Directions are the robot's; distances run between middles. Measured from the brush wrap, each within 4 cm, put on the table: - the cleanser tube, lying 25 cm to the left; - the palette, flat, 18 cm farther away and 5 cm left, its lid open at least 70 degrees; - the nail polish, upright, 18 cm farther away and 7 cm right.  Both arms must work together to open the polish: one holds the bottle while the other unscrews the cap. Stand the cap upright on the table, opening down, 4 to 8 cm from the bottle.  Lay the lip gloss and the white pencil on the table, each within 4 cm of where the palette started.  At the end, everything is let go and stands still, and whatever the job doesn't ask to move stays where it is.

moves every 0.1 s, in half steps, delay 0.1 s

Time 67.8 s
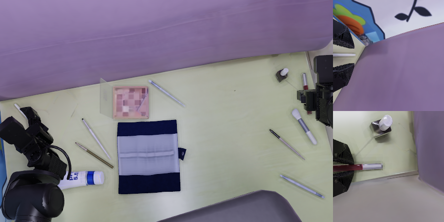C579 R612779321514592536599485501013e609676229 L392753301443557560573500569029e428677183

R494470492 L559490494508514492500
R491462496 L577490488509518490500
R483456484 L578492486509520490500
R472450472 L579492489509520490500
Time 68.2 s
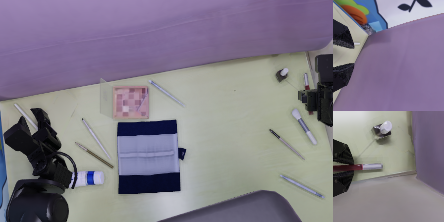C579 R610772319515592536599484501013e609676226 L405750300454555570580491560029e428676178

R467450467 L577492488508518492500
R464450464 L577490488509518490500
R460450463 L577492488509520490500
R456450462 L575492488508520492500
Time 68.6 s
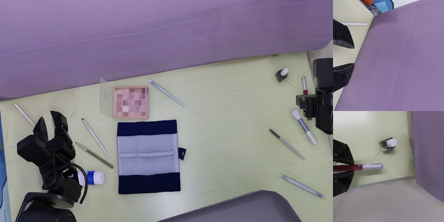C579 R603762312515592536599484501013e607677219 L419748298467552579586482548029e428674172

R471470476 L548498489503512495500
R459480490501500511490 L550496490504510493500
R442482494504498517490 L564488493508516492500
R429478495505496520490e511492482 L579490491509520490500
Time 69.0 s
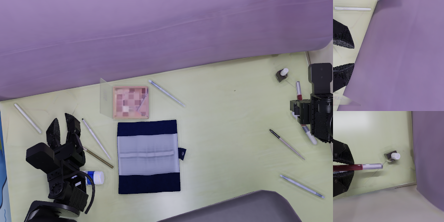C579 R594756309509592537599490502013e605677214 L431746297478550584590476537029e428672169

R428482492505496522490e516490485 L575492488509518490500
R433486496503494519490 L573490489509518490500e513498482
R428488499505494520490 L573492487506518491500
R449492500504496516490 L548494491503510495500
